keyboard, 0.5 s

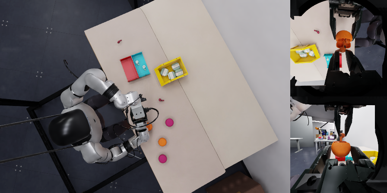R -44 924 19, -24 -25 94, 97 -2 24, 49. L -47 882 50, 2 100 -3, -95 1 -30, 16. Camera 1077, 0 100 8, 100 0 0

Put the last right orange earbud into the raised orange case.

R> x43 L> d2 f3 s7 x6
